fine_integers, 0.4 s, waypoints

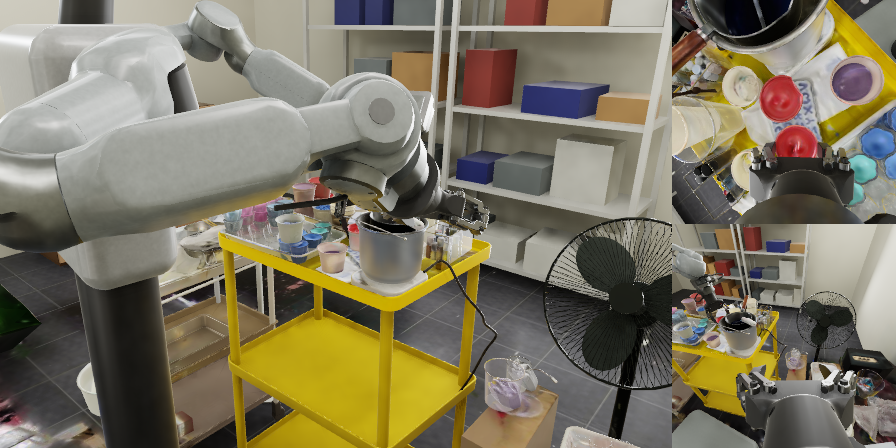R 297 -447 274, 76 31 -57, 40 -92 3, 89. L 591 45 50, 15 -9 -98, -85 49 -18, 67. Camera -266 -900 536, 60 73 -34, 77 -63 0
29663,-44678,27351,-25899,-5615,-13561,8940,59118,4519,4970,-15182,26374,-2368,6650

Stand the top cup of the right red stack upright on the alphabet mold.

29663,-44678,27351,-25899,-5615,-13561,8940,59154,4557,4990,-15191,26373,-2359,8940
